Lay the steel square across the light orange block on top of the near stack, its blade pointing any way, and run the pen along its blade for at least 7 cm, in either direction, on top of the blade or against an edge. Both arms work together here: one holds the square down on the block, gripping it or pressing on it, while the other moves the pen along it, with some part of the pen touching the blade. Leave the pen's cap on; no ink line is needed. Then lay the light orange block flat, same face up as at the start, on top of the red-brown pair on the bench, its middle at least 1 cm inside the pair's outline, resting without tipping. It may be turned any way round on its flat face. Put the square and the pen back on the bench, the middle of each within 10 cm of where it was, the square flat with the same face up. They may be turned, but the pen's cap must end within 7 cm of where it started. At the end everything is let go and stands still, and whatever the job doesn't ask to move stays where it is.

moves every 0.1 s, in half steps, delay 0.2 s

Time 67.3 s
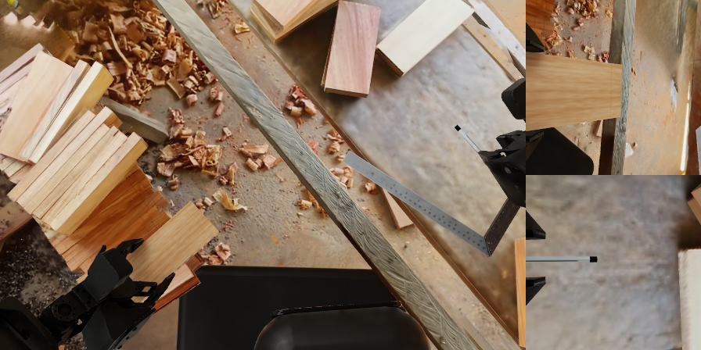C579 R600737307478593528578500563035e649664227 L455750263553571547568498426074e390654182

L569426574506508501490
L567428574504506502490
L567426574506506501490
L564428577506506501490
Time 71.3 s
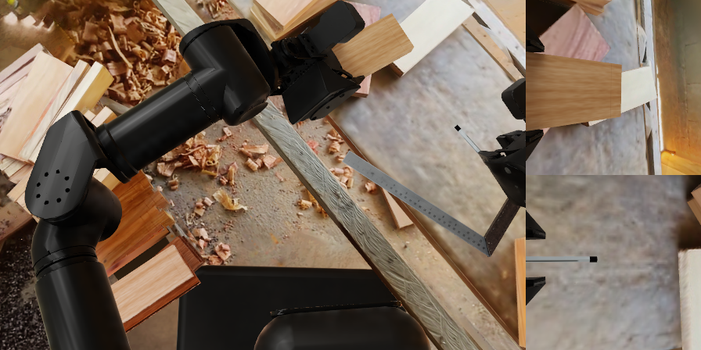C579 R600737307478593528578500563035e649664227 L538734346563570535550499413074e441680275

L500498504500500500528
L487474495502500500524
L473452489502500500508
L464438486
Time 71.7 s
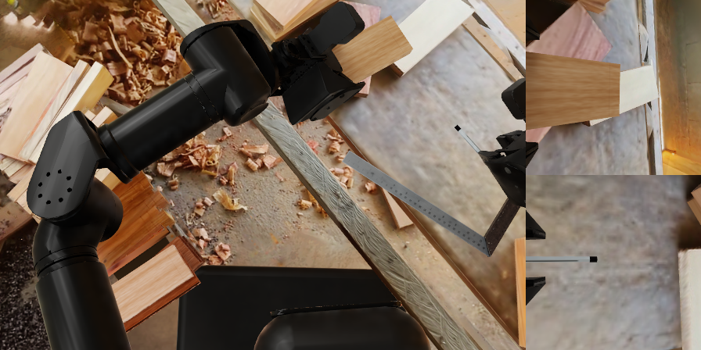C579 R600737307478593528578500563035e649664227 L538735346563570535549499413096e441680275

L468438484
L481462492
L494486501
hold
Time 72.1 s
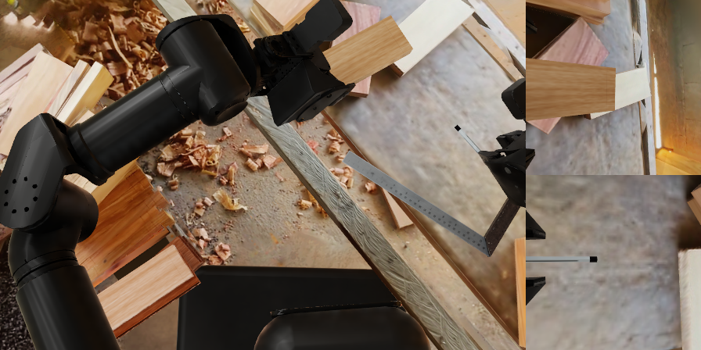C579 R600737307478593528578500563035e649664227 L532724343563569535549499413100e434676274

hold
hold
hold
hold
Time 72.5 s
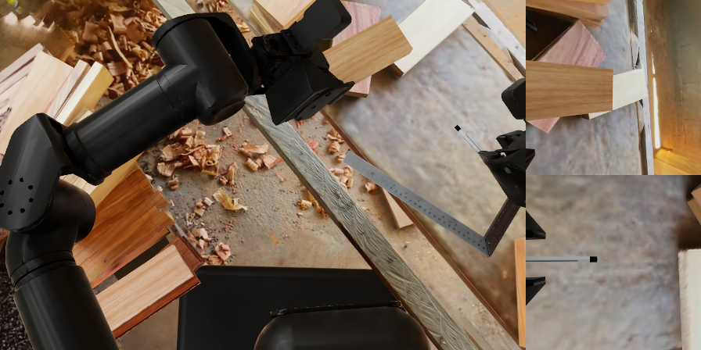C579 R600737307478593528578500563035e649664227 L532723343563569535549500413100e434675274

hold
hold
hold
hold
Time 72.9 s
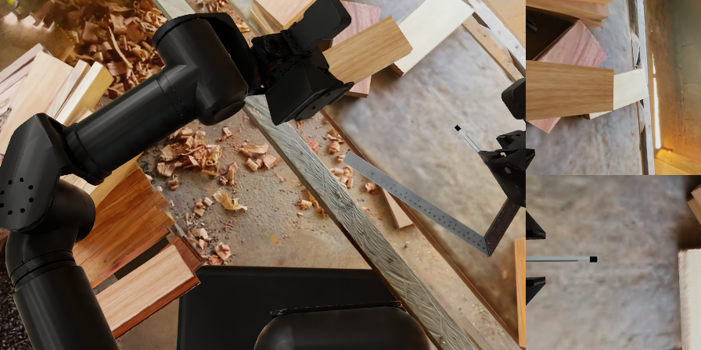C579 R600737307478593528578500563035e649664227 L532723343563569535549500413100e434675274

hold
hold
hold
hold
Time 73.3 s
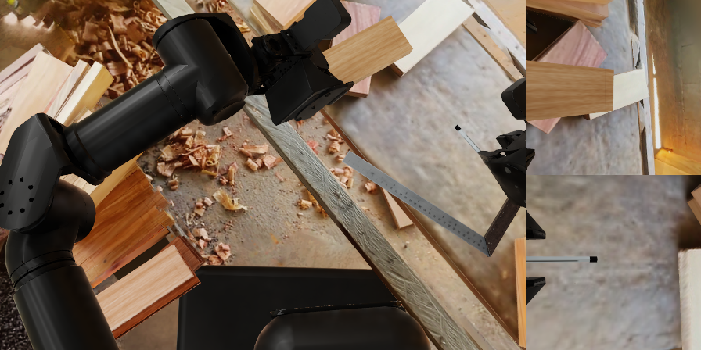C579 R600737307478593528578500563035e649664227 L532723343563569535549500413100e434675274

done
